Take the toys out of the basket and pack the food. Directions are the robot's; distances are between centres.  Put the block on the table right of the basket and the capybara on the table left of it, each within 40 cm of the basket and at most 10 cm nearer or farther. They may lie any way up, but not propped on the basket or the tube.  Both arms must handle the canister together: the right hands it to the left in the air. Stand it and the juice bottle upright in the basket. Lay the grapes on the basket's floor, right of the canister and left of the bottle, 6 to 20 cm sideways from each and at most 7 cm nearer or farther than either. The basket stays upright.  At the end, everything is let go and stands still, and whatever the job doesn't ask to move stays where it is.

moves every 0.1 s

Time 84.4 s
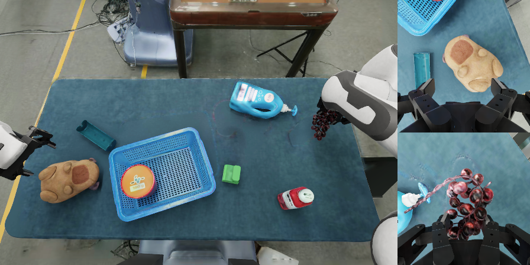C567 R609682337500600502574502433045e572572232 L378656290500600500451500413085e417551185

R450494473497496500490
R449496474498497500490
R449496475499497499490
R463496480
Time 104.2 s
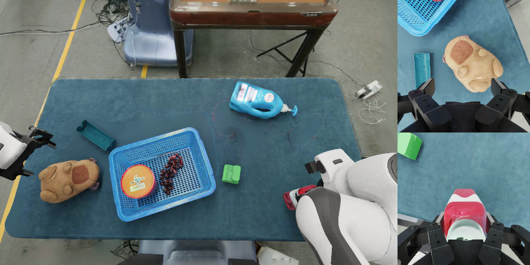C567 R575670266500600501596500528055e545553163 L378655290500600500451500413085e417551185

R501495503
R501495504
R501495505
R501496505
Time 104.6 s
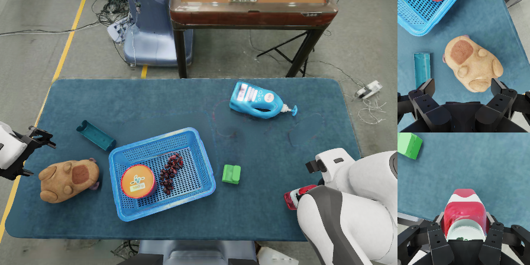C567 R575669266500600500596500528055e545553163 L378655290500600500451500413085e417551185

R500498503
R499500502
R499502501
R499502501
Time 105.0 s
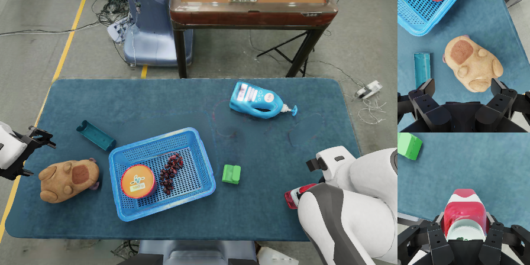C567 R576668266500600500596500528055e546553164 L378655290500600500451500413085e417551185

hold
hold
hold
hold
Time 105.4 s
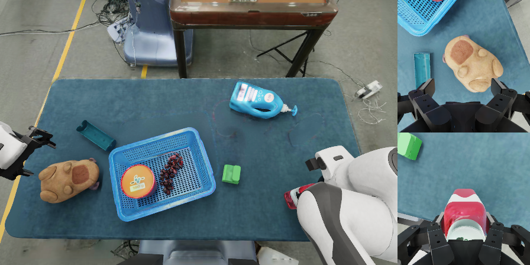C567 R575669267500600499596500528055e546553164 L378655290500600500451500413085e417551185

hold
R497480500
R495461501
R483452503
R473450504
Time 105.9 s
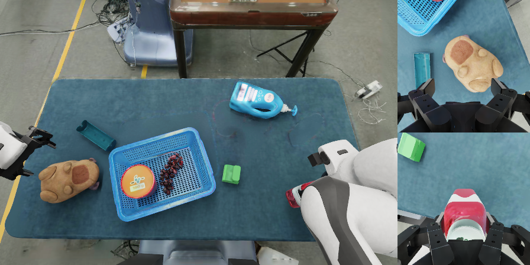C567 R574661268501600498596500528055e545554161 L378655290500600500451500413085e417551185

R460463504
R452478504
R451490504
R450496504501500503490
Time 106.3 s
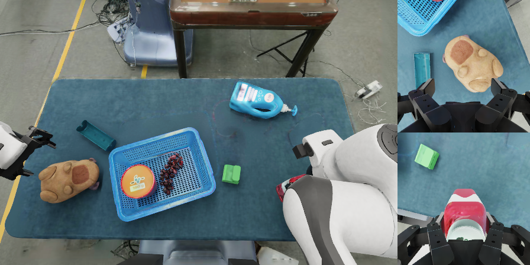C567 R561653271503600500596497528055e544555157 L378655290500600500451500413085e417551185

R451498505500500503490
R451498506500500503490
R450499507500500503490
R450499508500500503490
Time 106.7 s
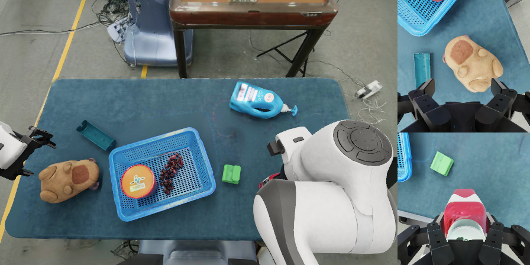C567 R547653272503600500596497529055e545555158 L378655290500600500451500413085e417551185

R450500509500500503490
R450500511500500503490
R450500512500501503490
R450501513500501503490
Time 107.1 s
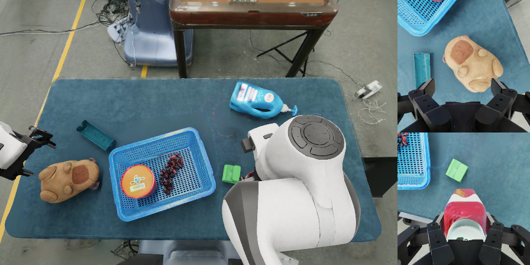C567 R533653274503600500595497530055e544554160 L378655290500600500451500413085e417551185

R450501514500501504490
R450501514500501504490
R450501515500501504490
R450501515500501503490
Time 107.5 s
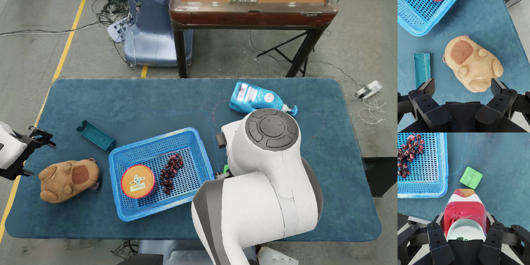C567 R519652277503600500595497530055e544553166 L378655290500600500451500413085e417551185

R449502515500501503490
R449502515500500503490
R449502515500500504490
R449502516499501504490
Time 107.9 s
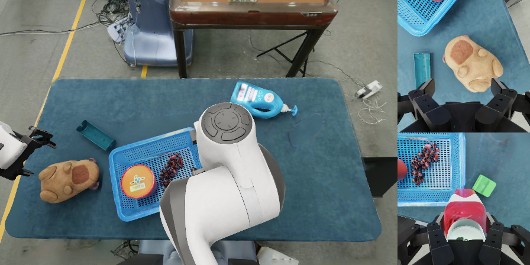C567 R504653280503600500595497531055e542552173 L378655290500600500451500413085e417551185

R450502516499501504490
R450507516499501503490
R451512516500501503490
R463512513
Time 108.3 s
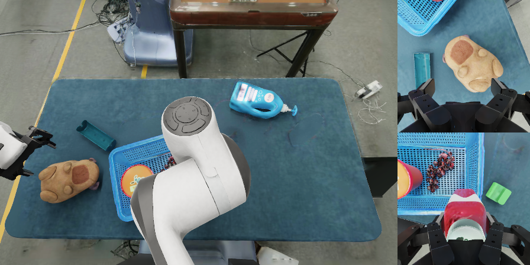C567 R490654283501600500595499531055e540551181 L378655290500600500451500413085e417551185

R473523512
R481532511
R490542510
R495549508
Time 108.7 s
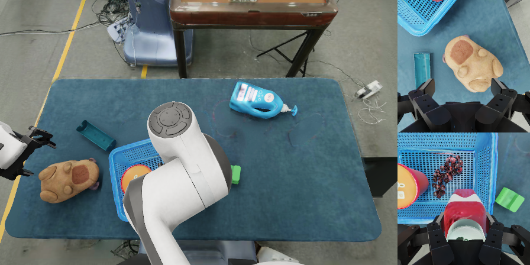C567 R483662285501600500595500531055e538552190 L378655290500600500451500413085e417551185

R499542505
R502540503
R503534502
R503529501
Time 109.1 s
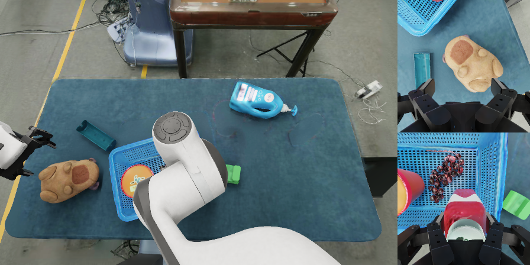C567 R482675286500600499595500531055e536553198 L378655290500600500451500413085e417551185

R503520501
R504517500
R504515501
R504514501
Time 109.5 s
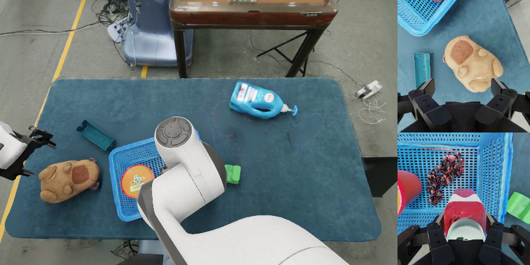C567 R482679286500600499595500531055e536554201 L378655290500600500451500413085e417551185

R504514500
R504512500
R504511500
R504511500
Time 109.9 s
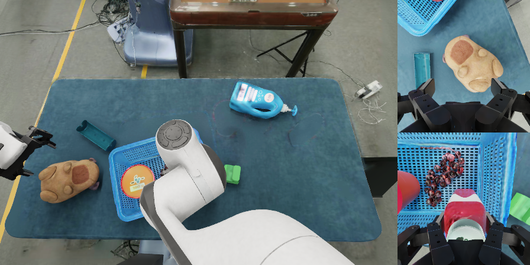C567 R482682286500600499595500531055e536555203 L378655290500600500451500413085e417551185

R505511500
R505510500
R505508500
R505505500
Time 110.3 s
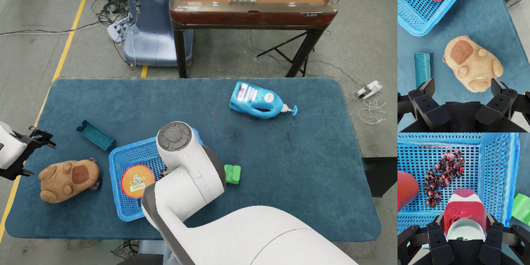C567 R482684286500600499595500531055e535555205 L378655290500600500451500413085e417551185

R505503500
R505502500
R505502500
R505502500
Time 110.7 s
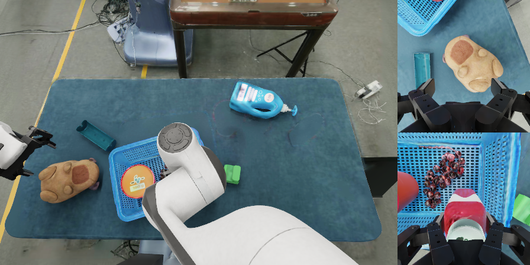C567 R482685286500600499595500531055e535555205 L378655290500600500451500413085e417551185

R505501500
R505500500
R504498501
R503498501
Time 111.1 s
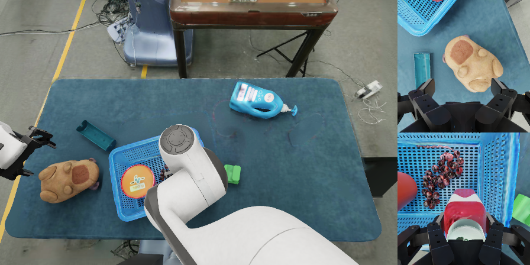C567 R483685286500600500595500530055e535555205 L378655290500600500451500413085e417551185

R503498500
R502498500
R501498500
hold
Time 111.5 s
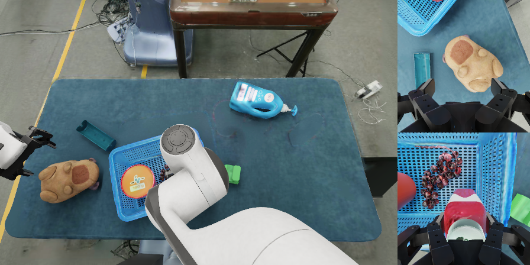C567 R483685286500600500595500530055e536555205 L378655290500600500451500413085e417551185

hold
hold
hold
hold
R499500499499499500530
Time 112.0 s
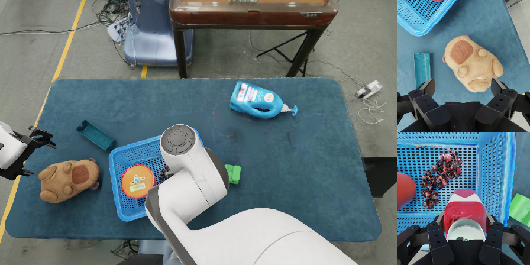C567 R484685286500600501595500530055e536555204 L378655290500600500451500413085e417551185

R499500499499499500530
R499500499499499500530
R499501499499499500522
R500502498499499500514
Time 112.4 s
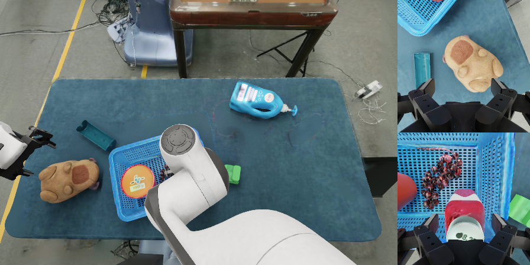C567 R483684286500600501595500530082e536555204 L378655290500600500451500413085e417551185

R500503498498500500506
R500503498
R500503498
R499503499
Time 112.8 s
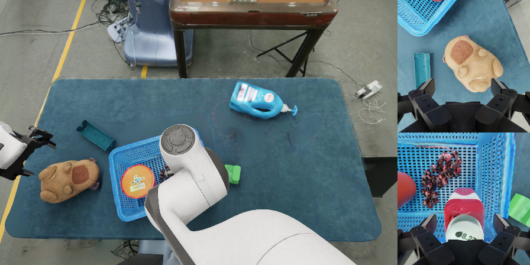C567 R484684286501600500595499531085e536555204 L378655290500600500451500413085e417551185

R498502500
R498502500
R498502501
R498502501
R498482501
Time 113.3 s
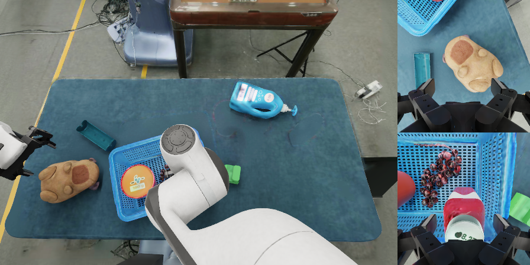C567 R484685285500600499595500530085e536555204 L378655290500600500451500413085e417551185

R498463502
R500447502
R503436501
R514438497
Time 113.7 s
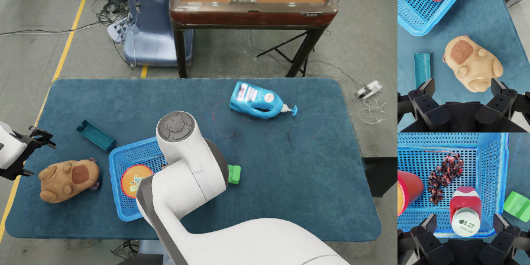C567 R483673286499600498595501530085e537553198 L378655290500600500451500413085e417551185

R524444494
R537458491
R546469490
R546479489
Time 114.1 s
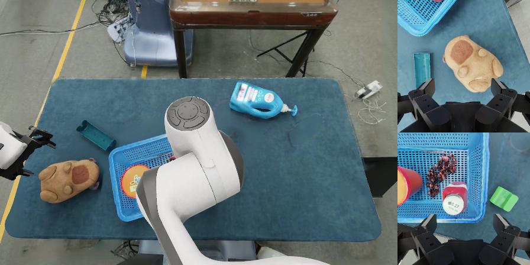C567 R491661286500600498595501531085e539552187 L378655290500600500451500413085e417551185

R549486486
R550488484
R551488483
R552488483
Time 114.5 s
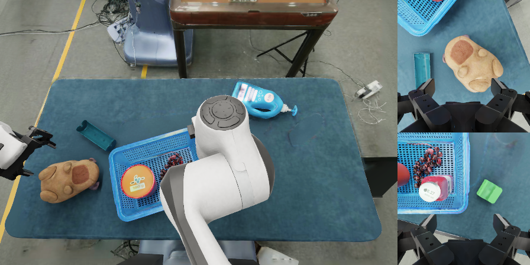C567 R505658284500600498595501531085e541551180 L378655290500600500451500413085e417551185

R552487483
R551487483
R551487483
R552488483
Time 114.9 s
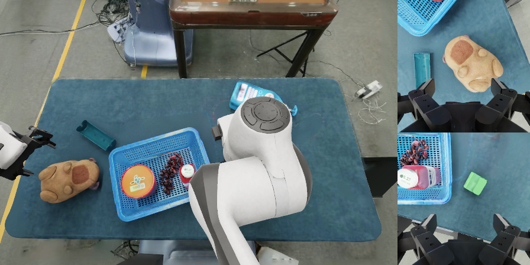C567 R519655281499600498595501530085e543552172 L378655290500600500451500413085e417551185

R552488484
R551489484
R547490485503499498500
R541492486503499498500
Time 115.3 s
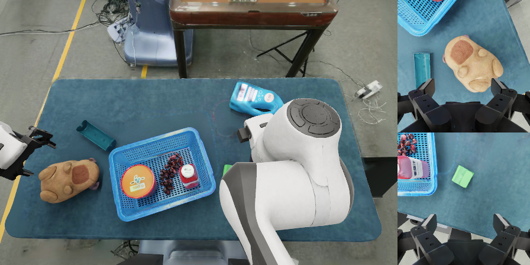C567 R532652279498600498595502530085e545553166 L378655290500600500451500413085e417551185

R534493487502499498500
R525495488
R521496490
R519497491
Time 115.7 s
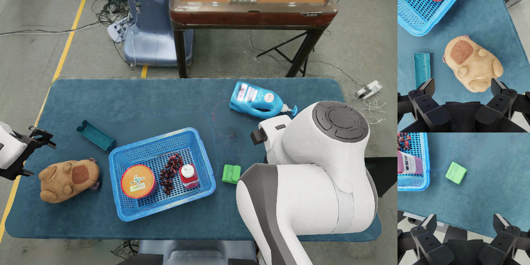C567 R538650277498600499595502530085e545553163 L378655290500600500451500413085e417551185

R519497491
R519497491
R518497491
R517497491
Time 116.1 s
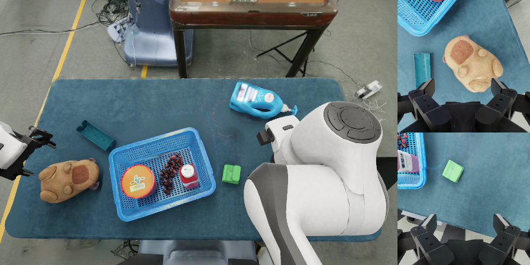C567 R542650277498600499595502531085e546554162 L378655290500600500451500413085e417551185

R517498491
R515498492
R512499492
R510499493
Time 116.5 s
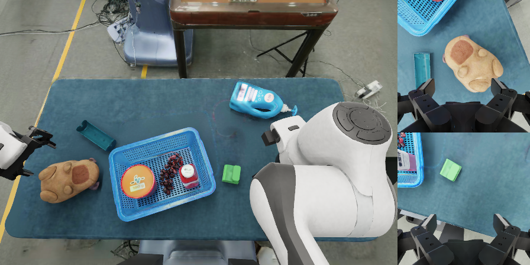C567 R544649276498600499595502530085e546554161 L378655290500600500451500413085e417551185

R508499493
R507499493
R507499493
R506499494
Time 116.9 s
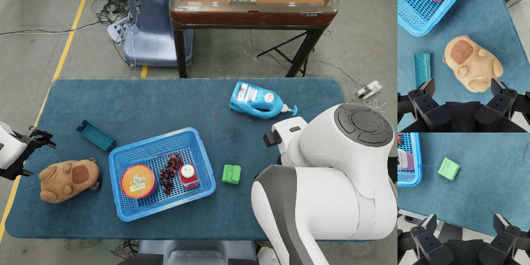C567 R545649276499600499595501531085e546554160 L378655290500600500451500413085e417551185

R503499495
R500500497
hold
R498501501
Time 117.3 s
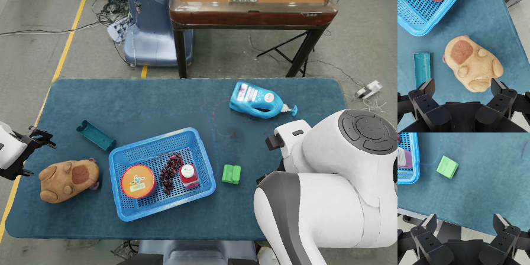C567 R546649274500600500595500531085e546555158 L378655290500600500451500413085e417551185

R498501502
R499501502
R499501502
R499501502
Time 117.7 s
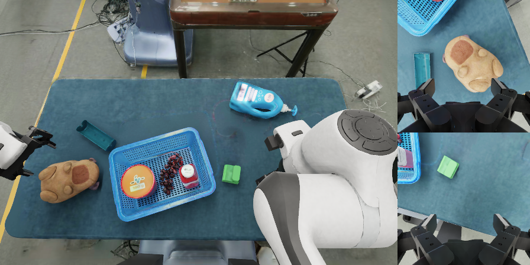C567 R546649274500600500595500531085e546555158 L378655290500600500451500413085e417551185

R500501502
R500501502
R500501502
R500501502
R500500502
R500500502
R500500502
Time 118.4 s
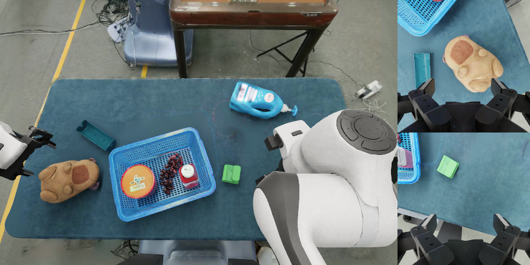C567 R546649274500600499595500531085e546555158 L378655290500600500451500413085e417551185

R500499502
R500499502
R499499502
R499499502
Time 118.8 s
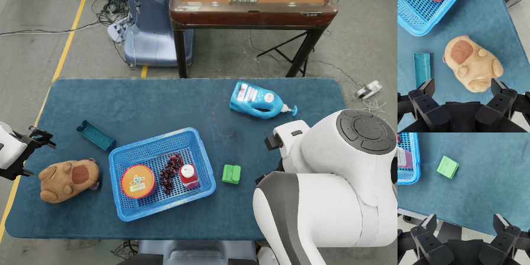C567 R546649274500600500595500531085e546555158 L378655290500600500451500413085e417551185

hold
hold
hold
hold
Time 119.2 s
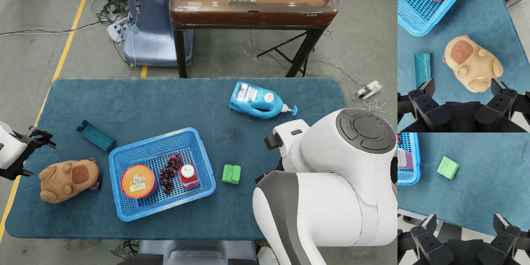C567 R546649275500600500595500531085e546555159 L378655290500600500451500413085e417551185

hold
hold
hold
hold
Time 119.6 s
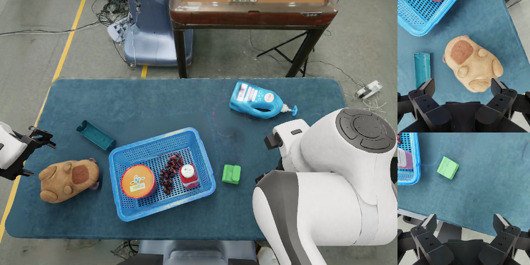C567 R546649275500600500595500531085e546555159 L378655290500600500451500413085e417551185

done
